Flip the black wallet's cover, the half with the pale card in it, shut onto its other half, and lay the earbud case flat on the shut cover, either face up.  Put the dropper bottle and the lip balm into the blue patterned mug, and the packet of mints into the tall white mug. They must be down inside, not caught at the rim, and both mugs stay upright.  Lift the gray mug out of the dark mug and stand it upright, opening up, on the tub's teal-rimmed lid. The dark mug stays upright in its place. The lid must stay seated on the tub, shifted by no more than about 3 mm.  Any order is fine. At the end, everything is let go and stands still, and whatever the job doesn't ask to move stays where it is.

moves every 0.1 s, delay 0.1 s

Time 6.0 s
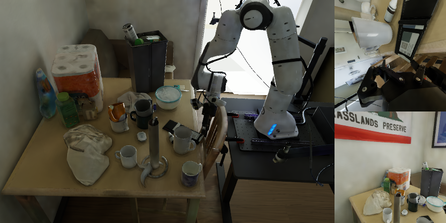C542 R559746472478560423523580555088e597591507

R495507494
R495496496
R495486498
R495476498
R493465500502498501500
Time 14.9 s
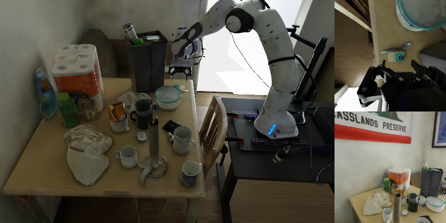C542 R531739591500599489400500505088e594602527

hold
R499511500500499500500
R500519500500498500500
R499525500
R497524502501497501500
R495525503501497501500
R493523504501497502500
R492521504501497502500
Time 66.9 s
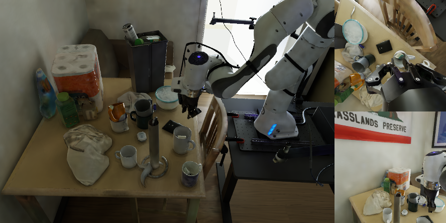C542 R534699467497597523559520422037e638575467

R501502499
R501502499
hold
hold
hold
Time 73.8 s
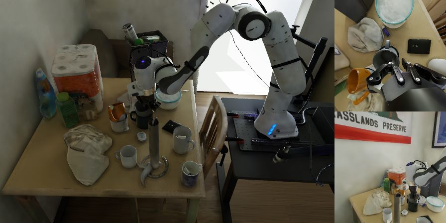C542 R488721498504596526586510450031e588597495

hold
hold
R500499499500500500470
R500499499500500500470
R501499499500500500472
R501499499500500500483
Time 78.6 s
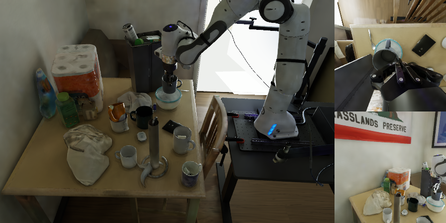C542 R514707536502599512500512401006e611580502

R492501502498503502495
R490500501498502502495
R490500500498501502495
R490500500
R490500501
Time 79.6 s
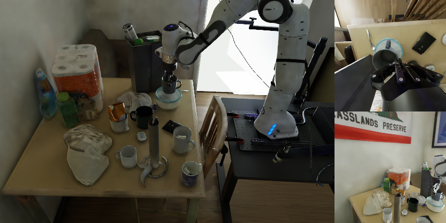C542 R513707537500599511497511401006e611581502

hold
hold
hold
R502499500
R502499500
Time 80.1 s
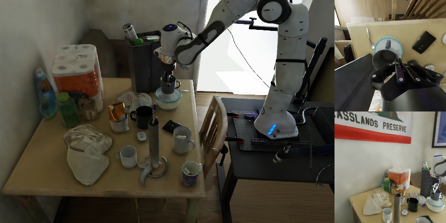C542 R512708537500599511498511401006e610581503

R502499500
R502499500
R502499500
R502499500
R502499500
R503504500
R503509500501501500495
R503512500
R503514500
R502515500
R500514501
R499514501502500502495
R499513501502500503495
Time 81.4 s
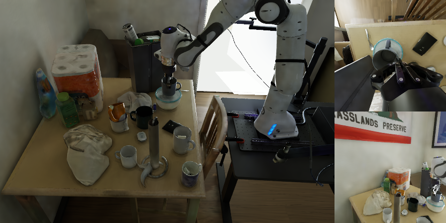C542 R513712537502599510498510401006e608582503

R499510501503500503495
R499508501503500502495
R499505501503500502495
R499504502503501502495
R499503502503501502495
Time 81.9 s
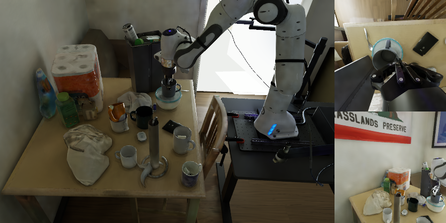C542 R513713537502600510498510401006e607583503

R499503502503501502495
R500503502
R500503501
R501502500
hold
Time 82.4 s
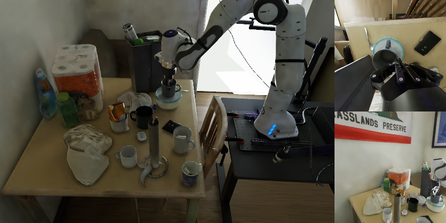C542 R513714537500599512497512401006e607583503

hold
hold
hold
R500499500500500500536
R500499500500500500536
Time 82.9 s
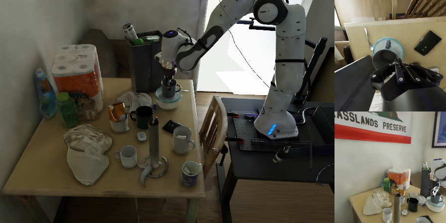C542 R513714537500599512497512401007e607583503

R500499500500500500535
R501499500499500500524
R501500500499500500515
R501500500499500500506
hold
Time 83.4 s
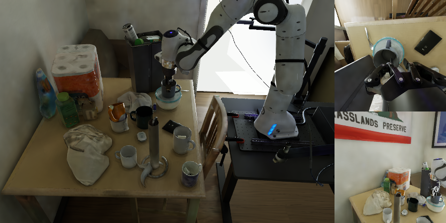C542 R513714537500599513497513401041e607583503

hold
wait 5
R501488498
R500475496
R498470493501508500500
R496470490502516501500
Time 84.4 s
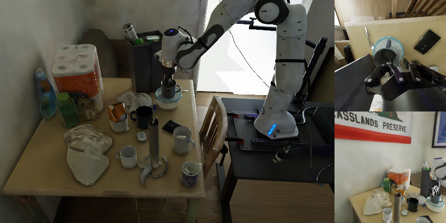C542 R512710537499599512495512401042e609582502

R492479487503523501500
R490488485504526501500
R489496487504528501500
R488499491505528501500
R488501494506528501500
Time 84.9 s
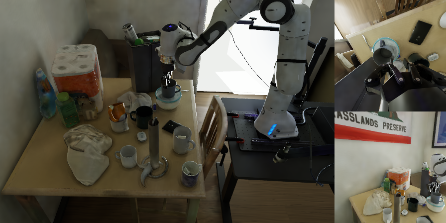C542 R509704532498599514465512407042e611580500

R487503496507528502500
R485505496507529502500
R484507496507529502500
R483508496507528502500
R482509497507528502500
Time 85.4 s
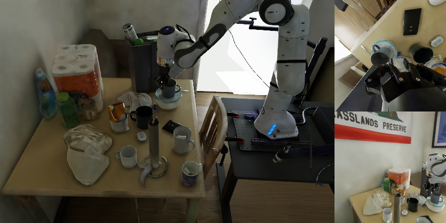C542 R505704528498598518434513426042e608581498

R481510497507528503500
R480512498508528503500
R478515498508528503500
R476517498508528504500
R472524498508528504500
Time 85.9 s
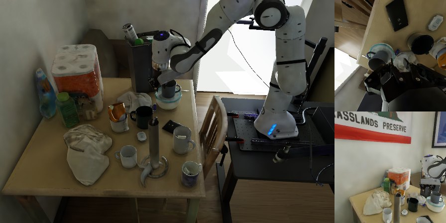C542 R500707525499597523412510454042e602585496

R469529499508528504500
R466536501508528505500
R465541502508527505500
R471533503507519503500
R478533506507516503500
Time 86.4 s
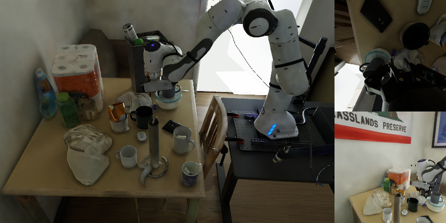C542 R491718523501596527401505485042e593592494

R484531508507515503500
R488530508507514504500
R488527507506511504500
R490524506506509503500
R492520506505507503500
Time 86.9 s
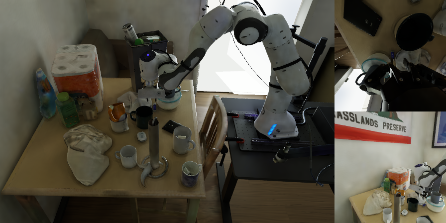C542 R490727525503595530400502502042e586598492

R493517505505505503500
R494515505505504502500
R495515504505504502500
R495515504505504502500
R495514503505503502500
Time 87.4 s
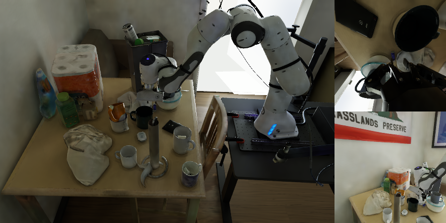C542 R490731526503595531400500508042e584600492

R495512503504502502500
R495509502504501501500
R495507502504501501500
R495506501504500501500
R495506501504500501500
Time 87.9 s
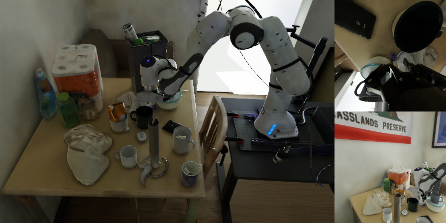C542 R490732527503595531400499510042e583601491

R495506501504500501500
R495506501503500500500
R496504501
R496502501
R498500502
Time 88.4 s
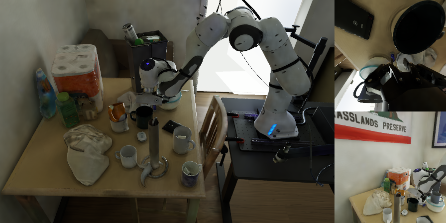C542 R489734527502594534400499510042e582602491

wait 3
R502499499
R502499499
R502499499
R502499499
R502499499
R502499499
R504508502500499500500
R506516504501499500495
R508523506501498500495
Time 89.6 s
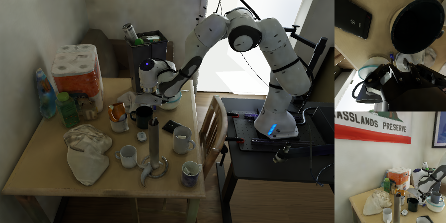C542 R489735527502594535400499509041e581604490

R508527507
R505525506
R504522505
R502518504500500503500
R502516504500500503500
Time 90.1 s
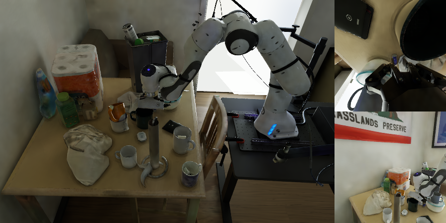C542 R491742529503593536400500508037e579607491

R501512503500500503500
R501511503
R501510503
R501510503
R502511503
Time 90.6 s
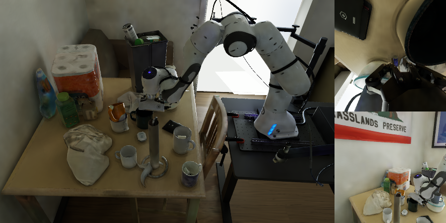C542 R492746530503593536400500509037e578608491

R502512503
R502510502
R501508502
R500505501
R500504501
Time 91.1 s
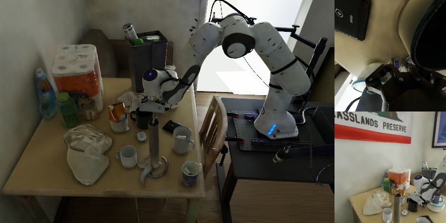C542 R493748531503593536400500509037e577610491

R500503501
R500503501
R500503501
hold
hold
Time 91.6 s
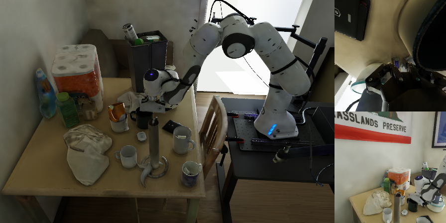C542 R492749531501593536400498508037e577610491

hold
hold
hold
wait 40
R501500500500500500463
R501500500500500500463
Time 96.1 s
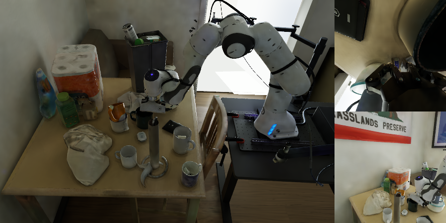C542 R492749531501593536400498508035e577610491

R501500500500500500466
R501500500500500500476
R501500500500500500484
R501500500500500500485
R501500500500500500485
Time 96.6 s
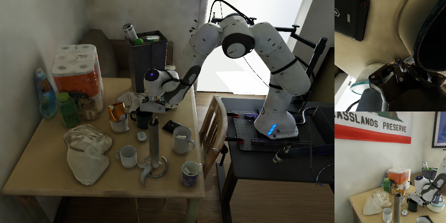C542 R492749531501593536400498508016e578609491

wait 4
R496493499
R492487498
R488478496
R486471494
R489463490
R491459486
R498452480497499498490
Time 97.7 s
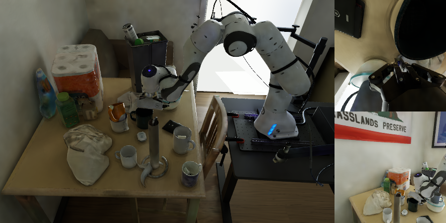C542 R488740531499593537401496509016e580606491

R504446476496499498490
R511441467492499499490
R519439458488499499490
R527439449484499499490
R533439443482499499490
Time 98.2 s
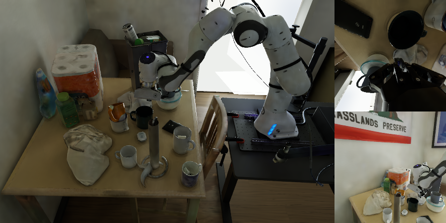C542 R487720522498595531401495510016e589596490

R534450444482499500490
R534462447483499500490
R533473450484499500490
R527484463488499499490
R526490462488499499490
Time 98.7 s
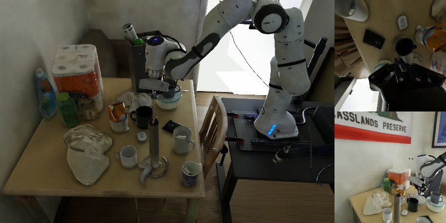C542 R496705504497599515401495511016e602584490

R525493458488499500490
R526493452486499500490
R521494461488499501490
R521494461488499501490
R521495459488500502490
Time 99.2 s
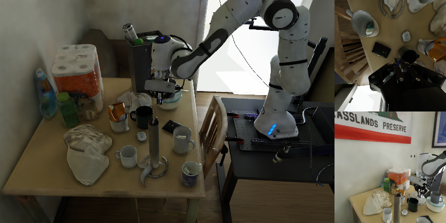C542 R503704491498600503401498511016e609581489

R522497454487500503490
R518497462489500503490
R518497461489500503490
R519497459489500503490
R520497454488500503490
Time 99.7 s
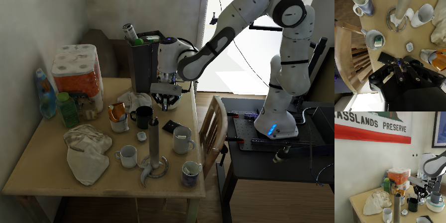C542 R510704477498600492401499513016e614578488

R516496462490499503490
R517496461489499503490
R518496459489500504490
R520496454488500504490
R516496462490500504490
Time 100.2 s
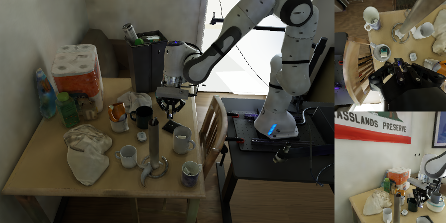C542 R516704463497598480401499513016e618577487

R517496461490500503490
R517496460489501503490
R519496455488501504490
R515496463490501504490
R516497463490500504490
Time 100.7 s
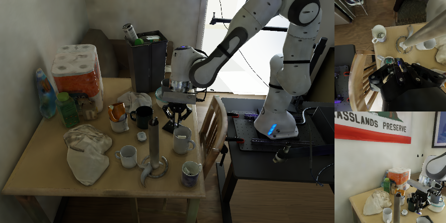C542 R522704448496595469401500513016e621576485

R517497461490501503490
R519497456489501503490
R515497465491501503490
R515499464491501504490
R516500463490501504490
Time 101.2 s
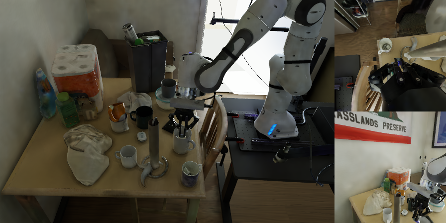C542 R529704435495591459401501513016e624575483

R518501458489501504490
R514501466491501503490
R513502467492501503490
R511503469492502503490
R511505470492502503490
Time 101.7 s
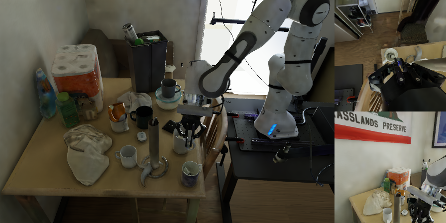C542 R535705421494585448401501513016e625575481

R510506473493502503490
R507507477494501502490
R503506484496501502490
R501508488497501502490
R499509489497502502490
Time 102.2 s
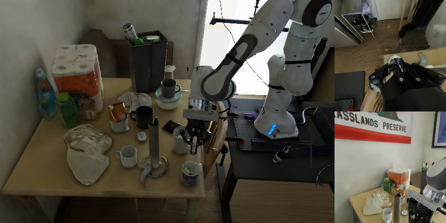C542 R539706414493582443401501513016e624575479

R499510489497502502490
R499510489497502502490
R499510489497502502490
R499510489497502502490
R498508490497501502490
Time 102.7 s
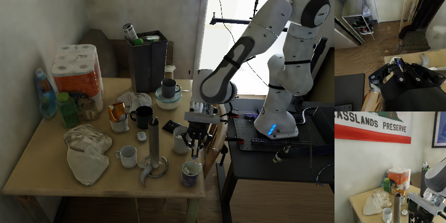C542 R540708412493580440401501514016e623576479

R497506491
R496504493
R495503493
R495502494
R495502494
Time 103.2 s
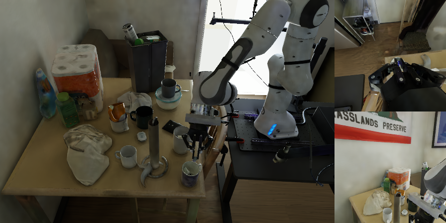C542 R541709411492579439401501513016e621576478

R495502495
R496502496
R497501497
R498501499
hold
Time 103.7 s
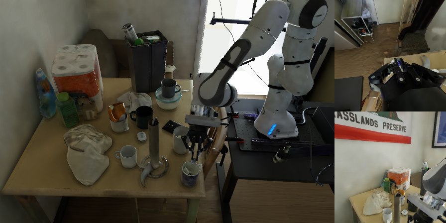C542 R540710409491579439401500515016e620577478

hold
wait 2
R497510499
R494522497
R494521497
R495526497
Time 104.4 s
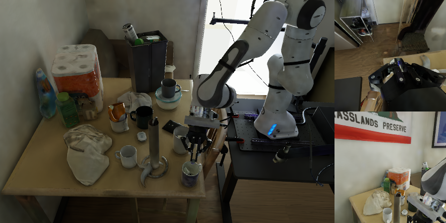C542 R539713409490578439401499515016e617578477

R496526497
R497525498
R498523498
R498515498
R498512499
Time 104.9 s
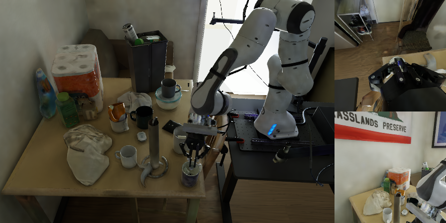C542 R539722409491579439401500515016e610582475

R498509499
R499509500
R500509500
R500510501
R500510501
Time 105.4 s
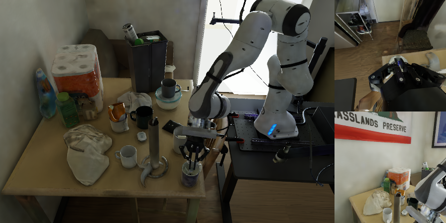C542 R539726409491579439401500515016e607583474

R499507501
R499504500
R498502500
hold
hold
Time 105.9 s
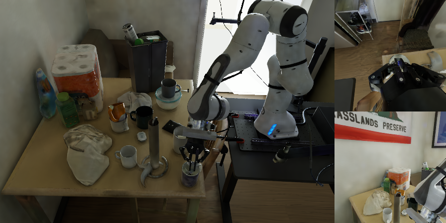C542 R539728409491579439401500515016e605584474

hold
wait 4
R500500501500501500514
R500500501500500500512
R500499500500500500512
hold
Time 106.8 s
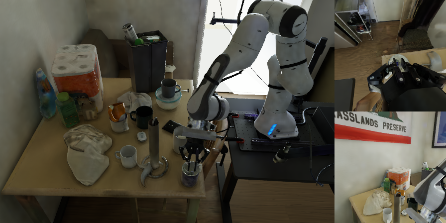C542 R538728409491579439401500515028e605584474

hold
hold
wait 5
R502487502
R504474503501500500500
R506460519504498500500
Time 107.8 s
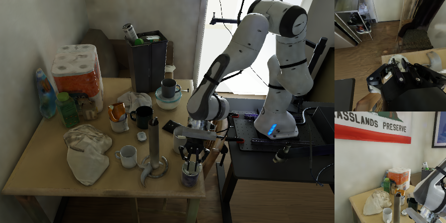C542 R538726409490579439401499515028e607583475

R509449534507497500500
R510454547508496500500
R512462553508496500500
R512473554508495499500
R513483541506496497500
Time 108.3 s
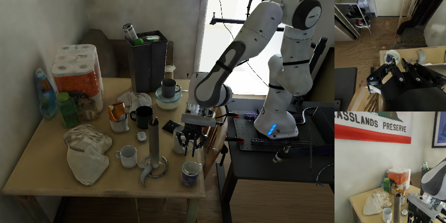C542 R535713423490584447401494509028e618577479

R506489537506496497500
R498492536507496497500
R491493540508495497500
R492494532505496497500
R487494530505497497500
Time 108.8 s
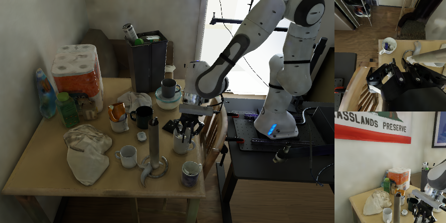C542 R531711437492589456400492503028e621576483

R482495530506496497500
R477496533507495497500
R481499526505496496500
R479502527505497496500
R476504529506496496500
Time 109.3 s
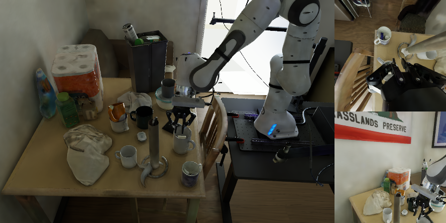C542 R523709449493592463400491497028e619576485

R473504533507495496500
R478503527506496496500
R476504528506497495500
R474505529507496495500
R471506532508495495500
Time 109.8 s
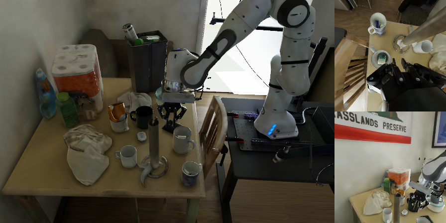C542 R513709460494595470401491490028e612579487

R476506527506496496500
R474511525506497495500
R472516524507496495500
R467519525508496495500
R473518521507497495500
